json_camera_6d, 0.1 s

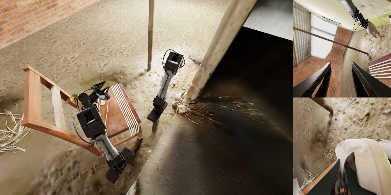R 216 -249 1334, -31 17 93, 81 56 17, 9. L -285 -86 936, 59 -72 37, 31 62 72, 49. Camera 966, 1 -54 -84
{"right": {"position": [0.216, -0.249, 1.334], "rotation": [0.491, -0.813, 0.314, 0.812, 0.557, 0.171], "gripper": 0.009}, "left": {"position": [-0.285, -0.086, 0.936], "rotation": [0.744, 0.309, -0.593, 0.312, 0.624, 0.716], "gripper": 0.049}}

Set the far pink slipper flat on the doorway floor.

{"right": {"position": [0.156, -0.263, 1.267], "rotation": [0.447, -0.799, 0.403, 0.746, 0.581, 0.325], "gripper": 0.000}, "left": {"position": [-0.285, -0.086, 0.936], "rotation": [0.744, 0.309, -0.592, 0.311, 0.624, 0.717], "gripper": 0.048}}
